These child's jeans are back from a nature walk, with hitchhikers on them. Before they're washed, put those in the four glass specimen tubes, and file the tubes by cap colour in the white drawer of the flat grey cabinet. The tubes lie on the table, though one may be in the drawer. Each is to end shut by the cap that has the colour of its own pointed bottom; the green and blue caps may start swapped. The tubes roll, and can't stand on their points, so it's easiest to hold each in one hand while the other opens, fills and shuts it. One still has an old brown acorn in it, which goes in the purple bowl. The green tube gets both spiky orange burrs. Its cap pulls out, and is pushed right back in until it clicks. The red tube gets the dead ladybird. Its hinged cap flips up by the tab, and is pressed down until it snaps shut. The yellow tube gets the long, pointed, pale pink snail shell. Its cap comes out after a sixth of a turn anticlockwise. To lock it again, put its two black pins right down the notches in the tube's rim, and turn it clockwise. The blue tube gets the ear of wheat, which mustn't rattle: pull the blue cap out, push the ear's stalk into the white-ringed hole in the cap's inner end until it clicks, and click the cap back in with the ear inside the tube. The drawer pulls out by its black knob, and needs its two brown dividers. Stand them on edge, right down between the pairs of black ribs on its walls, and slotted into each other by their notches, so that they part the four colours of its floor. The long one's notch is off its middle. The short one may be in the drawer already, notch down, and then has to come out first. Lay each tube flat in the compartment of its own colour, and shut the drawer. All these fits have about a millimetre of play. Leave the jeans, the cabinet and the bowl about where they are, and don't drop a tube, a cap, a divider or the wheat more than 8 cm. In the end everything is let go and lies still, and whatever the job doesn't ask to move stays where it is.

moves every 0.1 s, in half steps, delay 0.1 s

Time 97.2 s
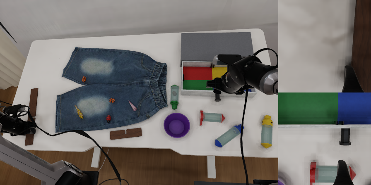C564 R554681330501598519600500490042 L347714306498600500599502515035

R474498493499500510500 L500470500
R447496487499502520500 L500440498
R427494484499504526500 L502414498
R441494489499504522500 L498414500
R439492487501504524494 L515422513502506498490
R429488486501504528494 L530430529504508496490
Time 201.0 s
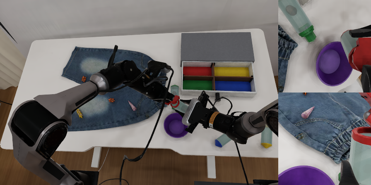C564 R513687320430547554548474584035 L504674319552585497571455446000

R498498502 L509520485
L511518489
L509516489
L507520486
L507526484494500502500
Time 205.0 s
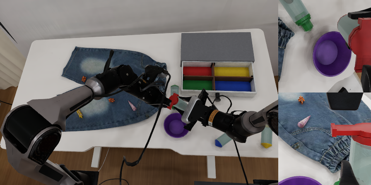C564 R513685321430545555549474583035 L501671316552585495571454447000

R504508498 L496486508
L500492506
L500496504
L502496502
L502496502
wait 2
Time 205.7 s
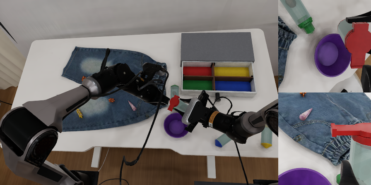C564 R513686321430546555548474584035 L501669317553585497571454446000

hold
hold
hold
hold
hold
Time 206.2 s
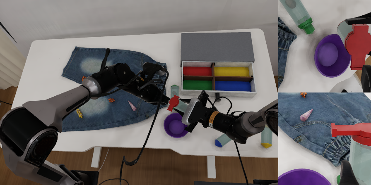C564 R513686321430546555548474584035 L501669317553585497571454446000

R497490528506502494490
R493478556513504489490
R492468579517506485490
R493468566515506489490
R500470572513508485490
R502470578513508483490
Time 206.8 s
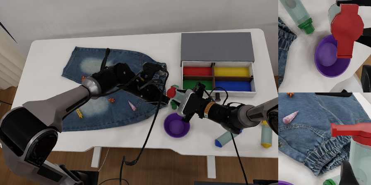C564 R511683333435547560546462580035 L501669317553585497571454446000

R505464590515510479490
R506468572511510483490
R510468572509510484490
R512468577507510480490
R513462587507512478490
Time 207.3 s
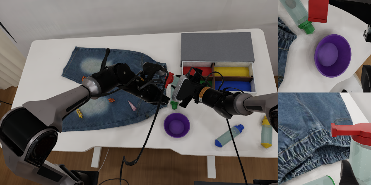C564 R511678348444550566543449575035 L501669317553585497571454446000

R512468569505510482490
R518472567501512480490
R522474573497512478490
R526474583495514474490
R523480563495512480490
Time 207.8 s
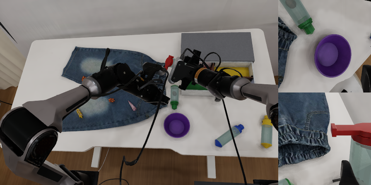C564 R515673363456556570539442571035 L501669317553585497571454446000

R529486559487514479490
R535488562481518477490
R537488558479518479490
R543494550475516475490
R546504540471514473490
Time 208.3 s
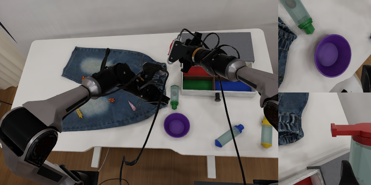C564 R521671376474570567537443574035 L501669317553585497571454446000

R547516528464510470490
R549522515462506468490
R546532498458500470490
R541538486457498474490
R535544474455496478490
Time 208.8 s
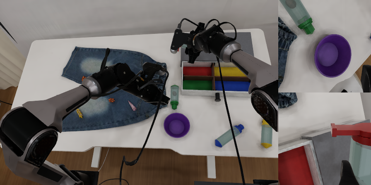C564 R530677379491586550528454585035 L501669317553585497571454446000

R530548466453494480490
R528552456453494482490
R526552453453494486490
R516536461466496492490
R509532472476496495490
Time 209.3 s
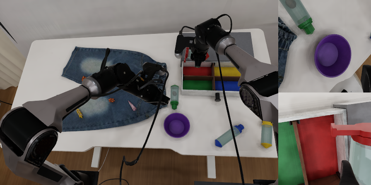C564 R536689373501597522519478596035 L501669317553585497571454446000

R503528480484498497490
R501526484488498499490
R501522484490500499490
R499516486492500500490
R499514486492502500490
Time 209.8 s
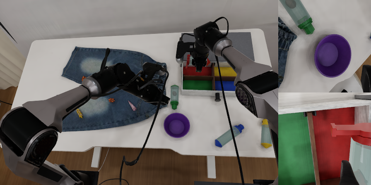C564 R537695371503599517517483597035 L501669317553585497571454446000

R499514486492502500490
R499516488492500500490
R499516488492500500490
R499512488492500500490
R499504490494502500490
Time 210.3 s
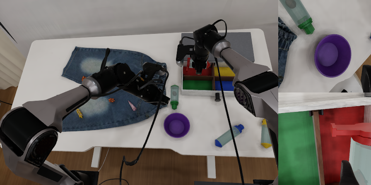C564 R537699370504599513517486598035 L501669317553585497571454446000

R498496492
R498492494
R498492492
R498492492
R498492494
R498492496
R498494498
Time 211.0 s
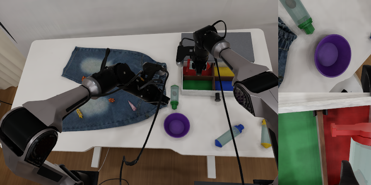C564 R537699369503599512517488598035 L501669317553585497571454446000

R498496500
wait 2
R500502500
R500506500
R500512502
R500516500
R500520500
R500522500
R500524498
R500526498
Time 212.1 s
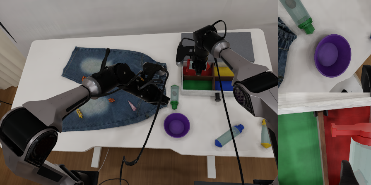C564 R537700369503599512517488598035 L501669317553585497571454446000

R500526498
R500526500
R500522498
R500518498
R500514500
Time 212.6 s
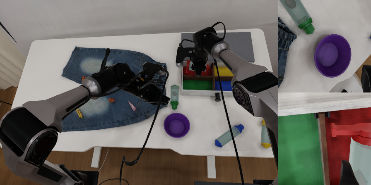C564 R537702369503599512517488598035 L501669317553585497571454446000

R500514500
R500514500
R500512500
R502508498
R502504498
